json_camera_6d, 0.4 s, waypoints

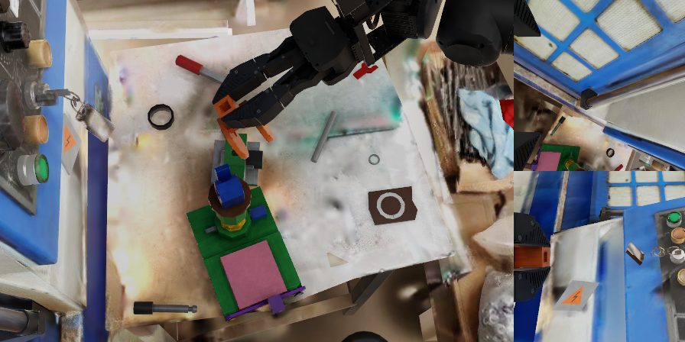R -36 -79 820, -83 54 16, -42 -79 44, 24. L -209 256 449, -32 -10 94, 81 -55 21, 108. Camera 1039, 0 -37 -93
{"right": {"position": [-0.036, -0.079, 0.820], "rotation": [-0.366, -0.299, -0.881, -0.424, -0.789, 0.444], "gripper": 0.024}, "left": {"position": [-0.209, 0.256, 0.449], "rotation": [-0.493, -0.832, -0.256, 0.810, -0.546, 0.213], "gripper": 0.108}}

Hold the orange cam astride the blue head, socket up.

{"right": {"position": [-0.034, -0.048, 0.804], "rotation": [-0.200, -0.436, -0.878, -0.397, -0.783, 0.479], "gripper": 0.000}, "left": {"position": [-0.209, 0.256, 0.449], "rotation": [-0.493, -0.832, -0.256, 0.810, -0.546, 0.213], "gripper": 0.108}}
